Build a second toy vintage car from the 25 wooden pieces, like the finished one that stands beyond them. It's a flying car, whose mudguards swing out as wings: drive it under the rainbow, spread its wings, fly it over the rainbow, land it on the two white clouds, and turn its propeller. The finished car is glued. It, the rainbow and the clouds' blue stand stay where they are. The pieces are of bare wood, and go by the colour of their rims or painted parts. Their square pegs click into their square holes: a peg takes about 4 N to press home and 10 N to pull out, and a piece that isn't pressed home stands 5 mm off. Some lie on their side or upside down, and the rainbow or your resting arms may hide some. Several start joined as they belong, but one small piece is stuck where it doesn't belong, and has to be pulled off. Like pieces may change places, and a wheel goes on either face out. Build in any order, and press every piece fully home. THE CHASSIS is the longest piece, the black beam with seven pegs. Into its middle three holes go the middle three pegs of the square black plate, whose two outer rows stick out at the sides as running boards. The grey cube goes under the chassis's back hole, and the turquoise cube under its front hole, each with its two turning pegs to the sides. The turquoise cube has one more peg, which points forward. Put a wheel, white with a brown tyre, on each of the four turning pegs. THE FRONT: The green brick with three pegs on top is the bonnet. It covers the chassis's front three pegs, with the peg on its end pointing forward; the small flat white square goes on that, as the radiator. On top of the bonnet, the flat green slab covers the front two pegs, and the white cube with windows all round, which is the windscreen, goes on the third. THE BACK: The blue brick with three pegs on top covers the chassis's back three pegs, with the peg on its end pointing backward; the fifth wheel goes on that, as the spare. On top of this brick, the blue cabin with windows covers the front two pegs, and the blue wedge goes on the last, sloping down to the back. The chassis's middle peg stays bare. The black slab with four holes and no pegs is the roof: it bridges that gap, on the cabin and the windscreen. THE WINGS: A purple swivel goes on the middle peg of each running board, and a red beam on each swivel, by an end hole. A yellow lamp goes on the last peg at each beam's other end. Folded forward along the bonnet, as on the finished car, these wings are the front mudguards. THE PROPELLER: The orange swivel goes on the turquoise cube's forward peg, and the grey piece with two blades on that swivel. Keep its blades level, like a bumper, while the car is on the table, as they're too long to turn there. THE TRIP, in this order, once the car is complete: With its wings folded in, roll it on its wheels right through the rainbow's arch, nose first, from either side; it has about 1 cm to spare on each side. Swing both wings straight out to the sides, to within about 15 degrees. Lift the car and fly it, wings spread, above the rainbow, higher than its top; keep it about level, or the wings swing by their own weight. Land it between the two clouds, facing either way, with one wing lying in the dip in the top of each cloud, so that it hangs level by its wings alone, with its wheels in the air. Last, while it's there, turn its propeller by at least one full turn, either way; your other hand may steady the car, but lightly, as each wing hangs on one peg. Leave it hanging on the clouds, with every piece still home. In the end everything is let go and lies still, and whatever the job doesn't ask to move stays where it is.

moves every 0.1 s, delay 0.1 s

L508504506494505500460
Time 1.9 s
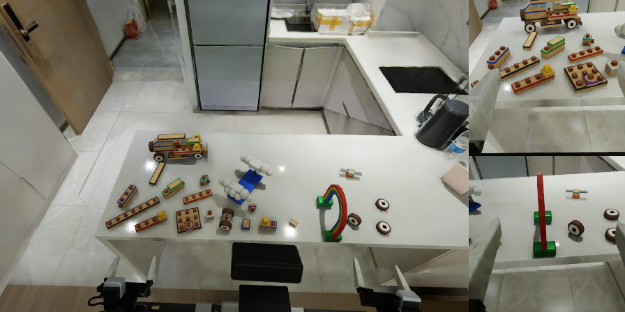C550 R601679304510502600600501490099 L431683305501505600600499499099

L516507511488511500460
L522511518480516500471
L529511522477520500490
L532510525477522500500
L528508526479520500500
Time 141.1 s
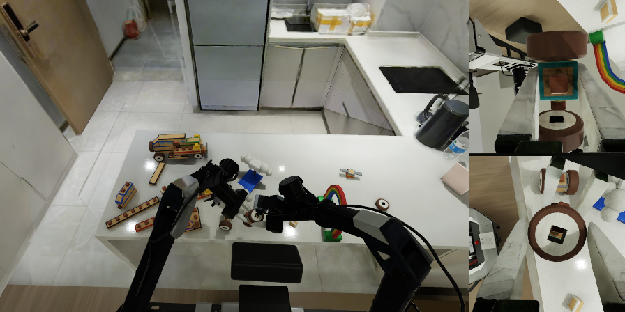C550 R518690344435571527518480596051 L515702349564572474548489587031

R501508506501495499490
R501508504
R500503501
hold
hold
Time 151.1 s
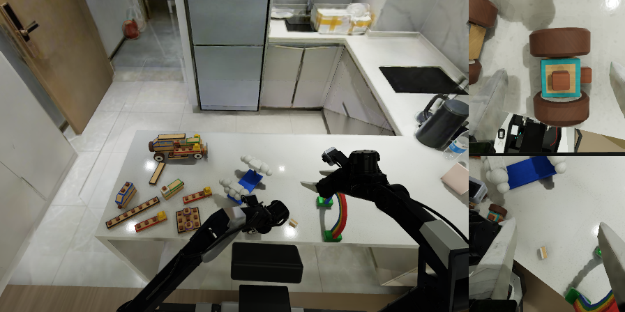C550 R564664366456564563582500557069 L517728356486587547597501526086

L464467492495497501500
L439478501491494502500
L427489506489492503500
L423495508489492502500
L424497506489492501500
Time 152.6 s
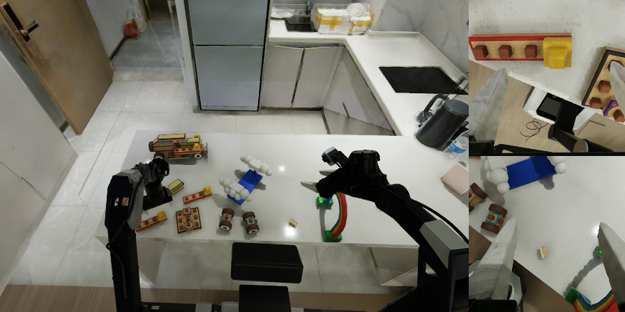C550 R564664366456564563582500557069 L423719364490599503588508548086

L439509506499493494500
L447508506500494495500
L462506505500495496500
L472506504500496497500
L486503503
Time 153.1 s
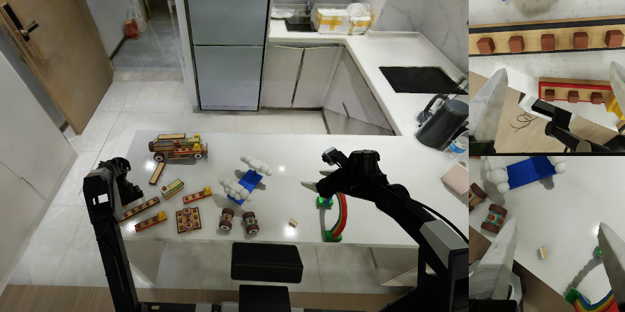C550 R564664366456564563582500557069 L398723367498600500583502556086

L495501502
hold
hold
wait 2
L501512500
L501524501
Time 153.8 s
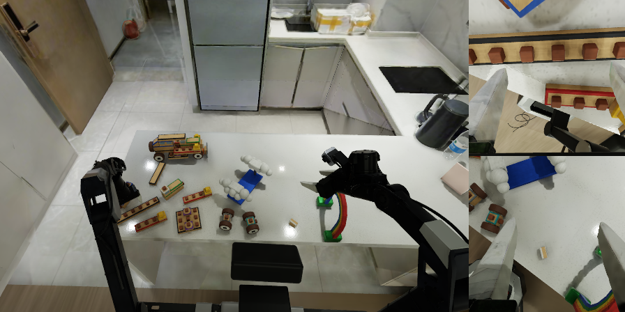C550 R564664366456564563582500557069 L394724368499600500582501557086

L502528499
L502526499
L502515500
L501506500
hold
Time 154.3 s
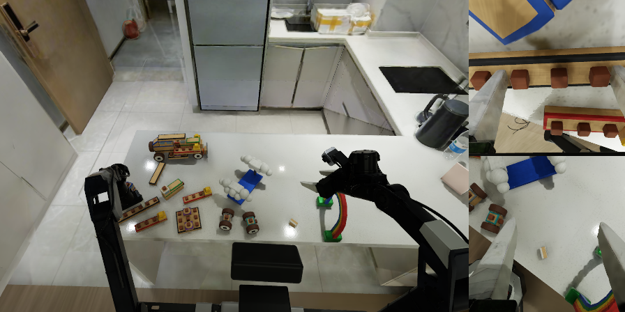C550 R564664366456564563582500557069 L395734368500600499582501557086

hold
hold
L501500501501500500460
L501500501501500500460
L500500500500500500460
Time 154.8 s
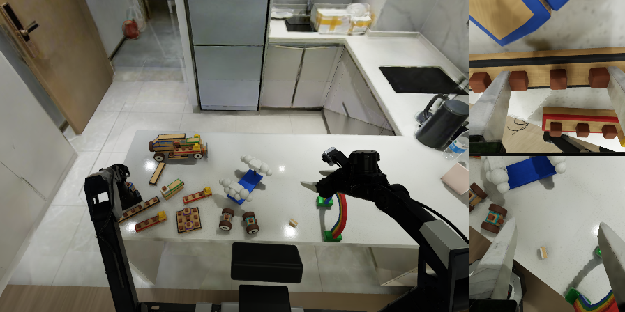C550 R564664366456564563582500557069 L395734368500600500582500557077

L500500499500500501460
L500500500500500501460
hold
hold
L500489500
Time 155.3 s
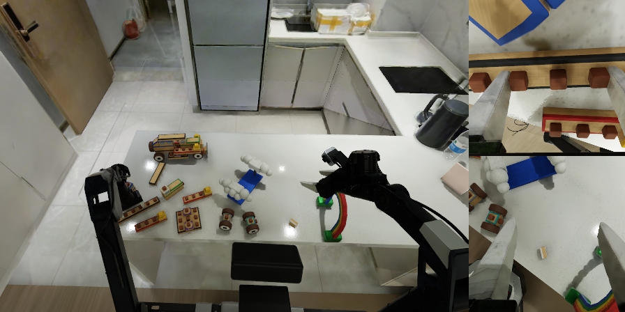C550 R564664366456564563582500557069 L395734368500600500583500556077

L500480500
L499473501
L499470502
L499480502
L499492501
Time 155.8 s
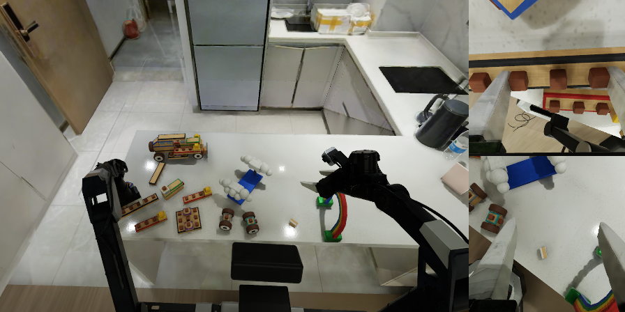C550 R564664366456564563582500557069 L395726368500600499583500556077

hold
hold
hold
L502488496500503500490
L504476492500506500490
L523468489500510500490
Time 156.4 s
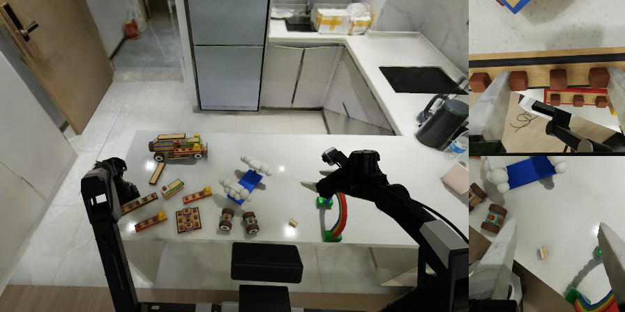C550 R564664366456564563582500557069 L396722367500600499584500554077

L541466488501512500490
L560479488500514499490
L567491489499512500490
L569503492499510500490
L569509494500510500490
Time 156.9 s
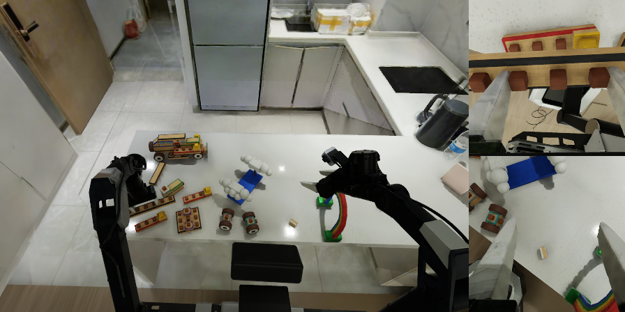C550 R564664366456564563582500557069 L416712362501600500592499540077

L565512495500509500490
L563513496500508500490
L553514498500507500490
L545515499500506500490
L524518500
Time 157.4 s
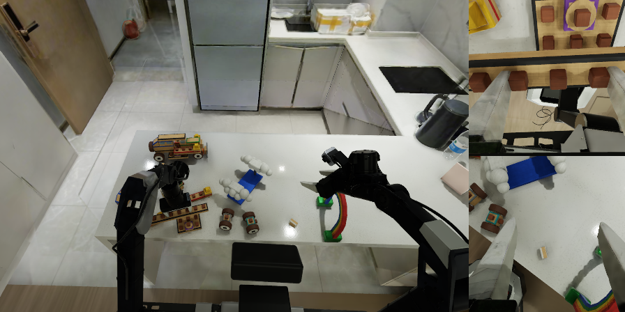C550 R564664366456564563582500557069 L450718359502600500596499527077

L509521501
L499514500
L498506499
hold
hold
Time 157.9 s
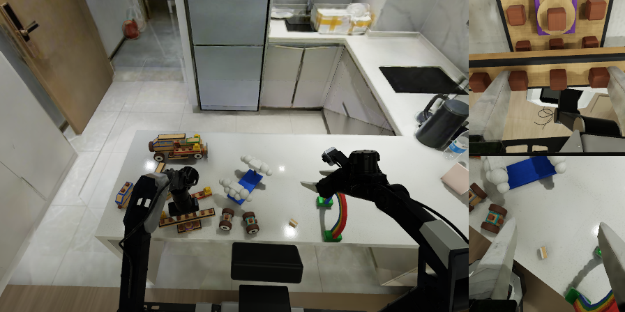C550 R564664366456564563582500557069 L454724358501600498597499524077

L499499501
L499499502
hold
L498503503
L496506505501499501490
L496506504
L498505501
L499502500
hold
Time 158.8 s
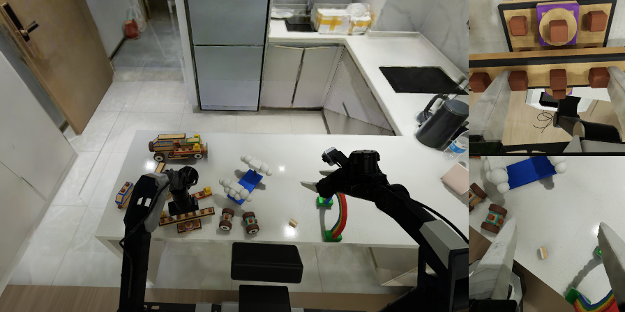C550 R564664366456564563582500557069 L454726360501600500597499525077

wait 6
L501502500
L503503501
L503504500
L502504500499501500490
L502503500
L502503500
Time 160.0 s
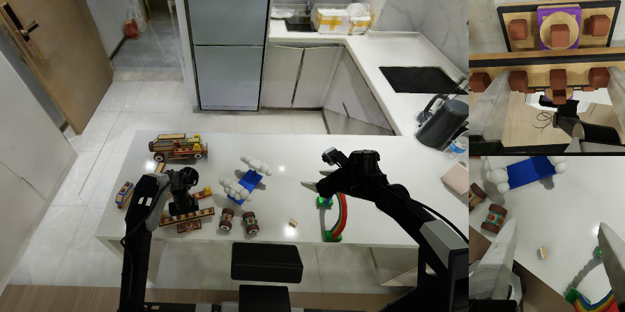C550 R564664366456564563582500557069 L454727360500600500597500526077

L502503500
L502504501
L502504501
L502503501
L502503501
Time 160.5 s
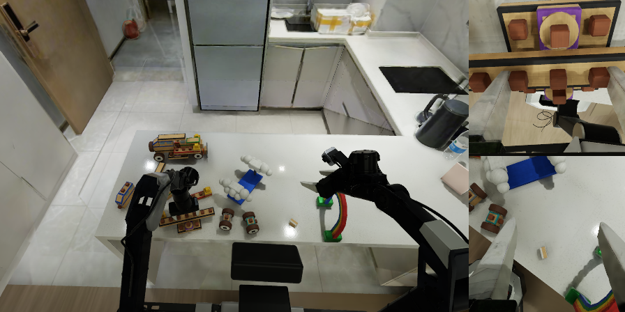C550 R564664366456564563582500557069 L454727360500600499597500526077

L502504500
L502503500
L502503501
L502503501
L502503501
L502503501
L502503501
L502503501
L502503501
L502503501
L502503501
L502503501
L502503501
L502503501
hold
L500498499
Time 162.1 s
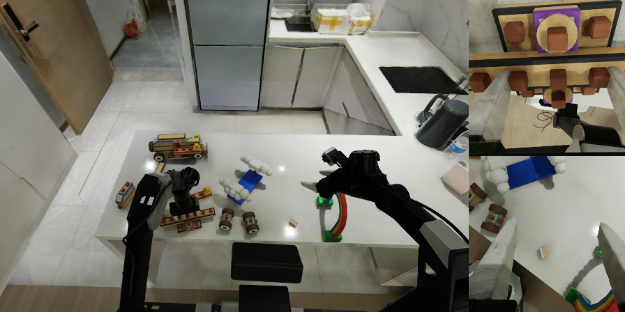C550 R564664366456564563582500557069 L454729361500600499597500525077

L500498499
L500504498
L499510496498500501490
L498515493496500501490
L498521490494500502490
L497523488493500502490
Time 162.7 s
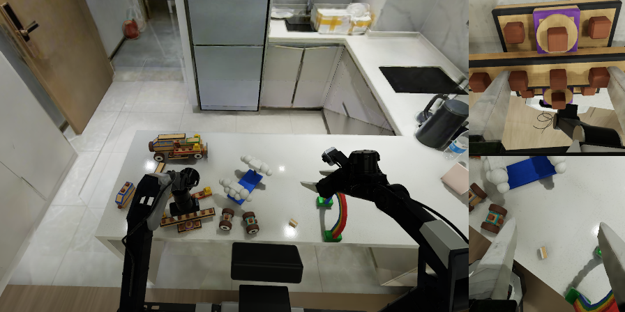C550 R564664366456564563582500557069 L454729361500600500597500525077

L497524486491500502490
L500500500500500500490
L500500500500500500490
L500502498
L500502498
L500493498
L500484498
L504475500499503500490
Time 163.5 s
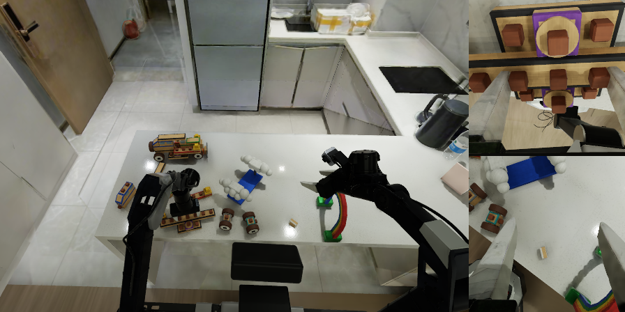C550 R564664366456564563582500557069 L454730360500600499597500525077

L510468504501507499490
L522463506502515499490
L530462506502521499490
L535474507502523499490
L534489506501522499490
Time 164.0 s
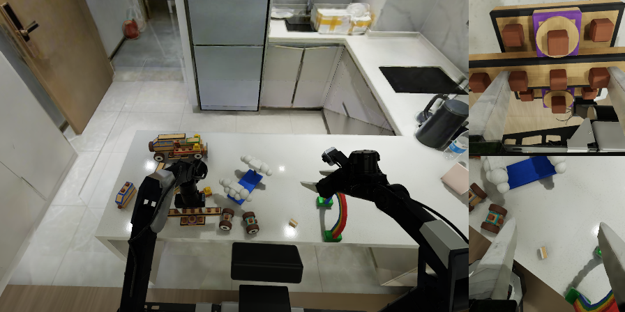C550 R564664366456564563582500557069 L462716361500600498600500501077

L521506503500513500490
L509516502500505500490
L500511501
L498503500
L498497500
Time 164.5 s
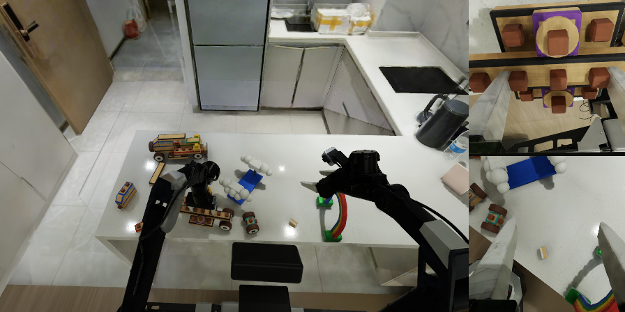C550 R564664366456564563582500557069 L470719362500600497599500484077

L499496501
L499496501
L499496501
L499496501
L499496501
L499496501
L499496501
L499496501
L499497501
L499497500
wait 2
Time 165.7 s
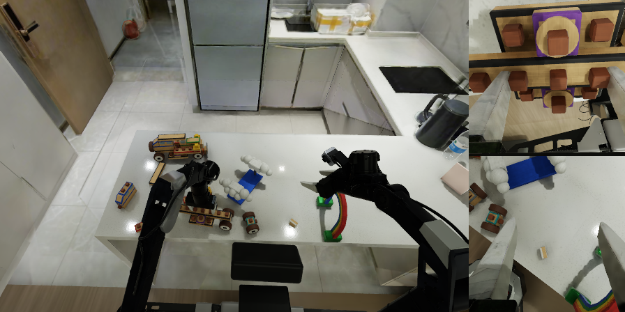C550 R564664366456564563582500557069 L470719362500600498599499484077

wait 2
L497502502
L496505504501499500490
L496506503
L498505501
L500503500
L500502500
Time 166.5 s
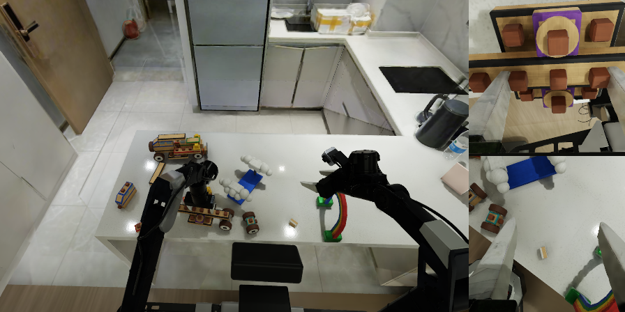C550 R564664366456564563582500557069 L469720363500600499599499485077

L500502500
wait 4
L502500500500501500490
L504499499
L503501499
L503502500
L502502499
L502502499
hold
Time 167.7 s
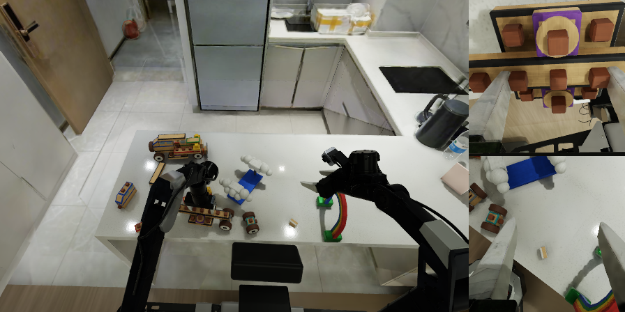C550 R564664366456564563582500557069 L469720363500600499599499485077

hold
hold
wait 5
L499501500
L499502500
L499502501
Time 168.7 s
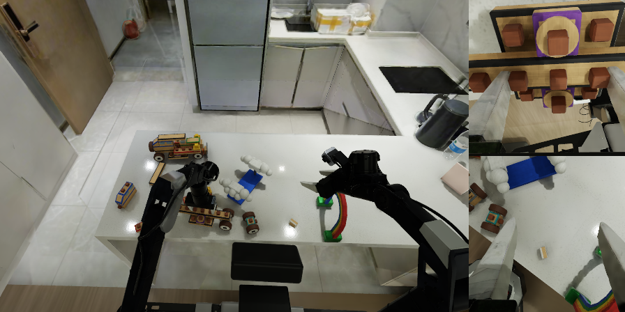C550 R564664366456564563582500557069 L470721363500600499599499484077

L499502502
L498502503
L498501503
L498502503
L498502503
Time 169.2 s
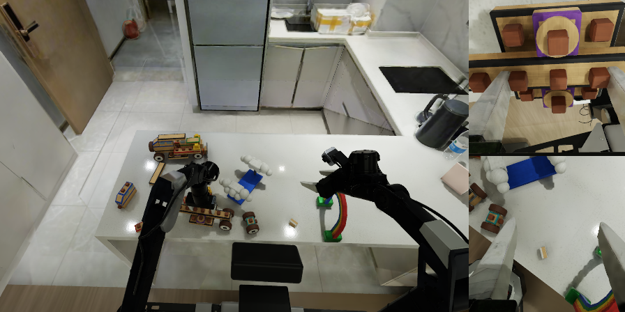C550 R564664366456564563582500557069 L470721363501600499599499484077

L498502502
L499501502
L499499501
L499498499
L499498499
L499498499
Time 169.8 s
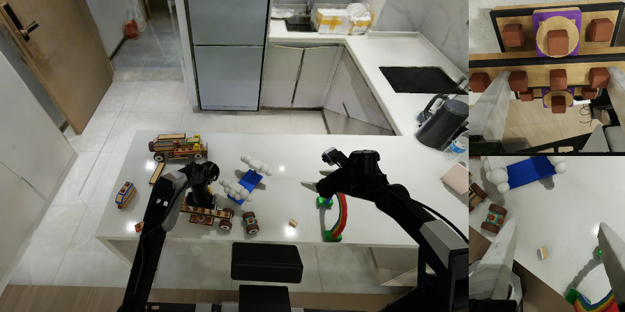C550 R564664366456564563582500557069 L470722364500600499599499484077

L499498500
L499498500
L499498500
L499498500
L499498500
L498498500
L498498500
L499498500
L499498500
L499498500
L499498500
L499498500
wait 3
L498505499
L497511497498500501490
L495515495496500503490
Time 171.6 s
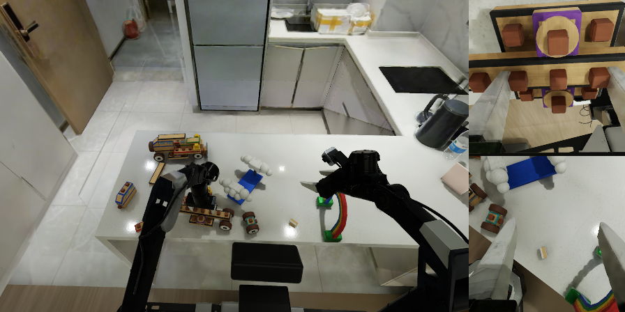C550 R564664366456564563582500557069 L470722363501600499599499484077

L493518493495500504490
L492520492495500505490
L490519491494500506490
L491519491494500506490
L491518491494501506490
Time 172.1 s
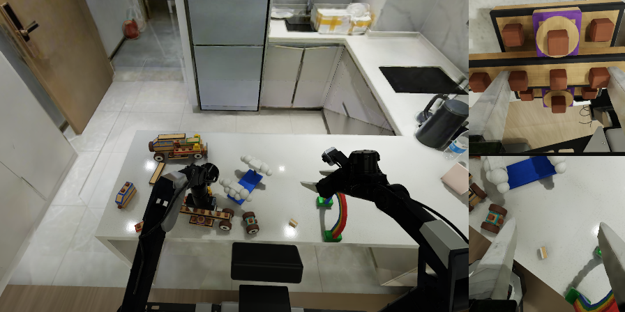C550 R564664366456564563582500557069 L470724363501600499599499484077

L494512494496501503490
L497506498498500502490
L499502499500500501490
L501497501501500499490
L500498501
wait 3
L500488497499503500490
L499477495499507500490
L502479489500519500490
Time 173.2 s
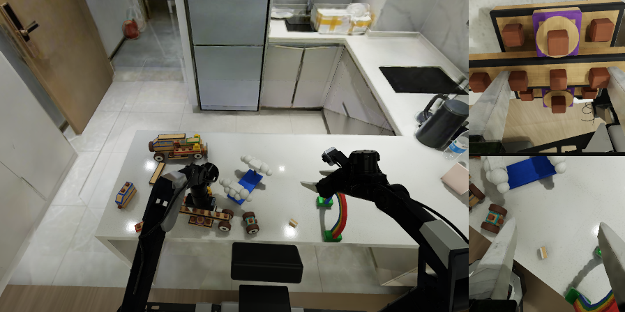C550 R564664366456564563582500557069 L469722362500600497598500481077

L504486484501530499490
L506494478500535500490
L506498478500536500490
L507498481500536500490
L508498483500536500490
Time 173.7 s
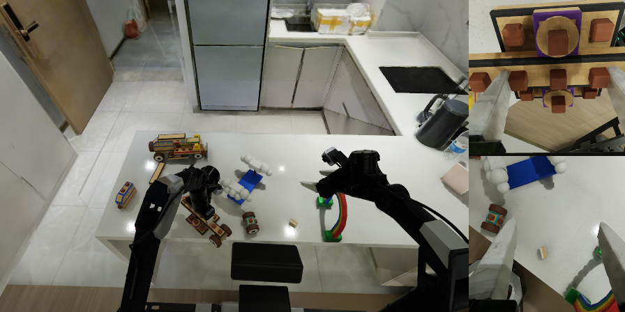C550 R564664366456564563582500557069 L470717354500600498571499430077

L510498486500536500490
L511497487500536500490
L513497489500536500490
L514498491500537500490
L515498493500537500490
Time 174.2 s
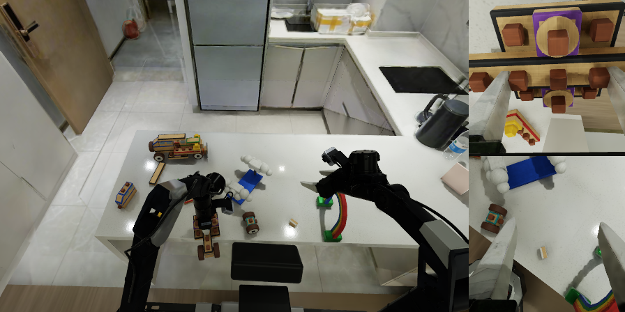C550 R564664366456564563582500557069 L475716348499600498510498401077

L515498495501536500490
L517497498501536499490
L518497499500536499490
L519498501500536500490
L520499502500537500490
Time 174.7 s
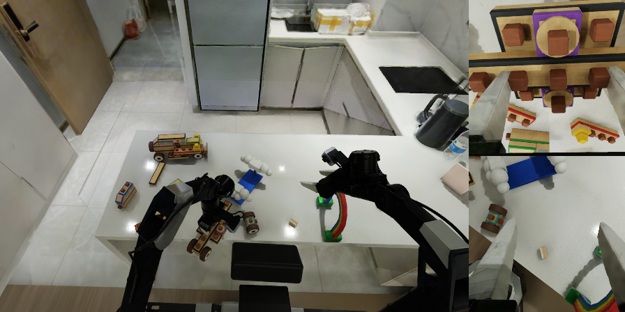C550 R564664366456564563582500557069 L483714346499600500445500417077

L521500504500536500490
L521499506500535500490
L520500508500530500490
L519501509500525500490
L512509506500515500490
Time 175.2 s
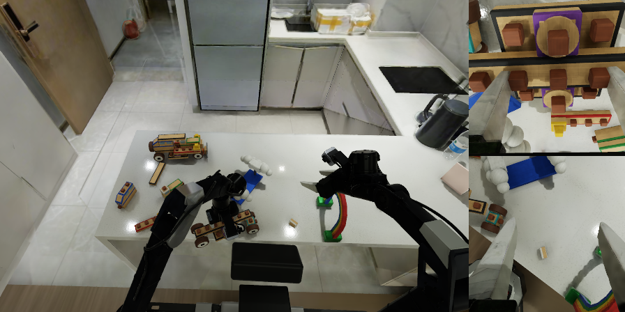C550 R564664366456564563582500557069 L492714349500600500406500465077

L507517504500506500490
L503513501
L501507499
L500502499
hold
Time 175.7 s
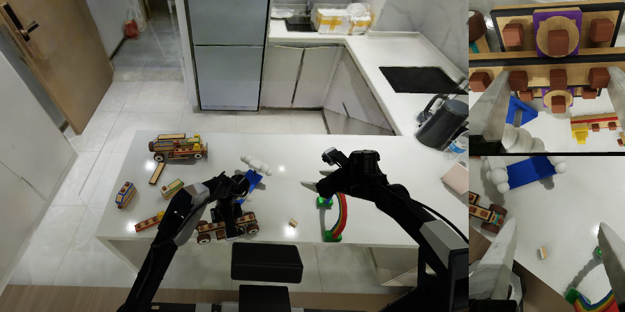C550 R564664366456564563582500557069 L494718350499600500403499474077

hold
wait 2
L502502500
L503505500501499500490
L502506500
L500505499
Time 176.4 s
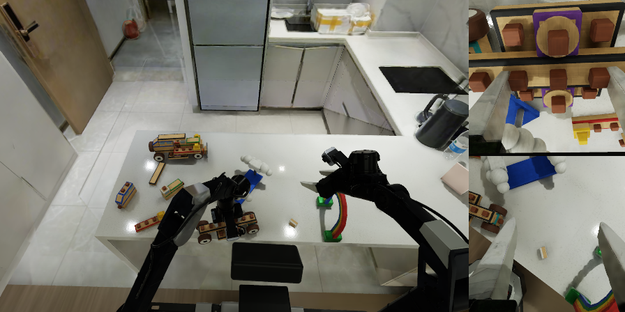C550 R564664366456564563582500557069 L495719350500600501404500474077

L499503500
L500502500
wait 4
L500502500
L500503500500501501490
L499503501
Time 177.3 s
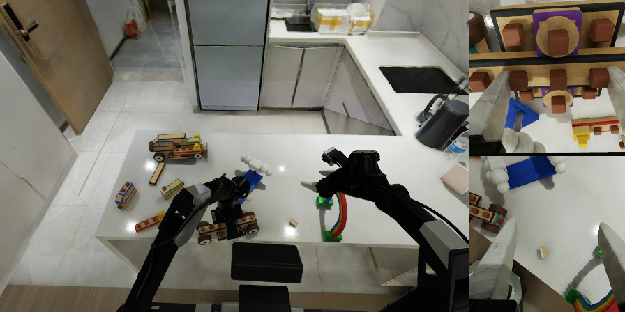C550 R564664366456564563582500557069 L495720350500600501404500474077

L498504501
L498502502
L498502503
L498502502
L498502503
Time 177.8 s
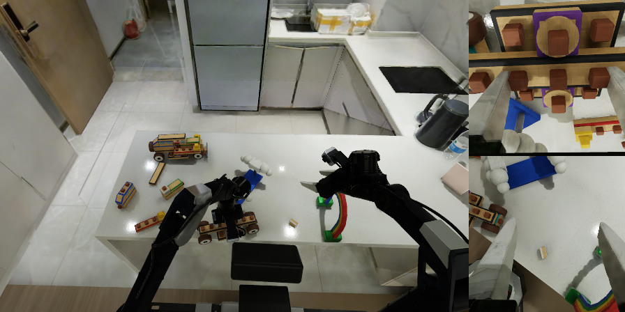C550 R564664366456564563582500557069 L495721351499600501403500475077

L498503502
L497503502
L498502499
L500500498500499500490
L500501498
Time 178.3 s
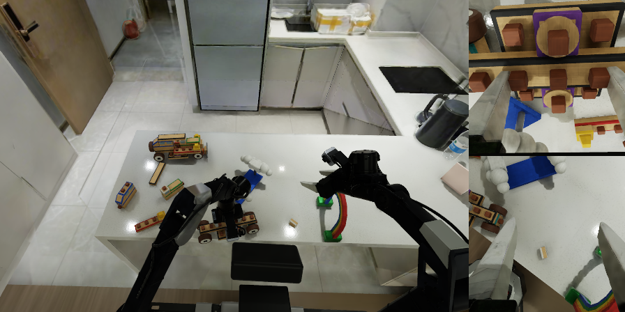C550 R564664366456564563582500557069 L495721351500600502403500475077

L499501499
L498501499
L498501499
L498501499
L499501500
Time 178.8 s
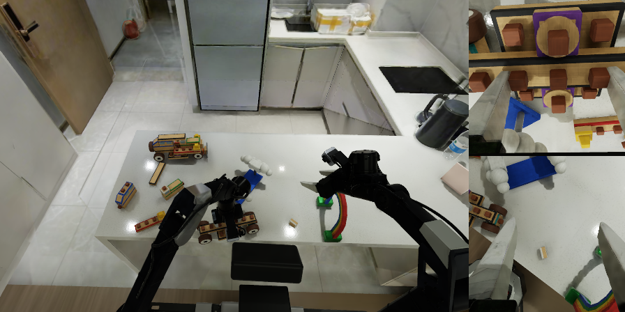C550 R564664366456564563582500557069 L495721351500600502403500474077

L499501500
L499502500
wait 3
L499498500
L500495499
L499496497
L497498496
L497498497
L499498498
L500498499
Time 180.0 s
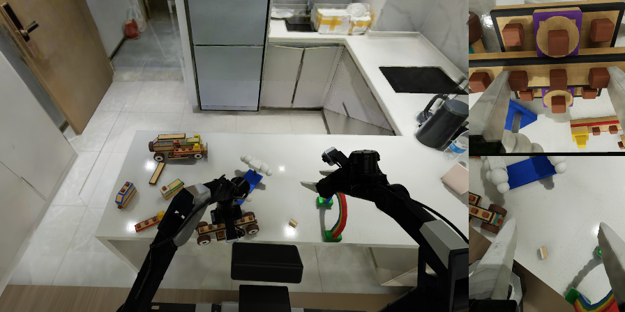C550 R564664366456564563582500557069 L494720350499600501403499474077

L500498500
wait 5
L500498500
L500497499
L500498499
L501499499500502500490
hold
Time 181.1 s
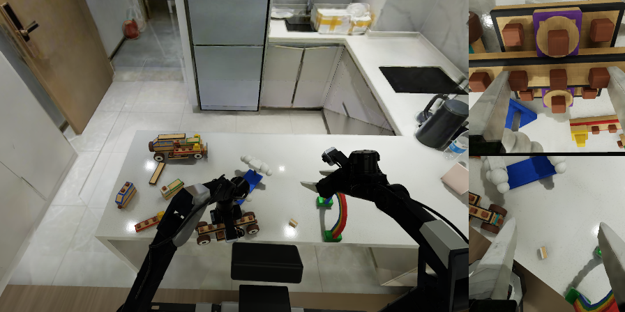C550 R564664366456564563582500557069 L494720350499600501403500474077

hold
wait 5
L500502500500499500490
L499504500500498500490
L498505501
L498504502
